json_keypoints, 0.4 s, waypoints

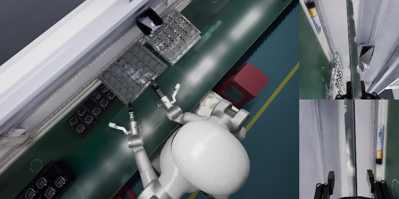R 418 -195 163, 98 -21 0, 0 0 -100, 52. L 424 -7 160, 80 -60 0, 0 0 100, 12. Camera 169 75 1142, 17 -18 -97, -72 -69 0
{"right": {"points": [300.1, -170.4, 162.7, 417.5, -195.3, 199.0, 417.6, -195.3, 126.8]}, "left": {"points": [327.5, 65.1, 160.0, 423.7, -6.4, 176.4, 423.8, -6.6, 144.4]}}

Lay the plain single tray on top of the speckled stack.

{"right": {"points": [308.5, -173.1, 162.2, 425.9, -197.9, 178.3, 426.0, -197.9, 146.8]}, "left": {"points": [327.3, 65.0, 159.8, 423.6, -6.5, 170.5, 423.6, -6.6, 150.0]}}
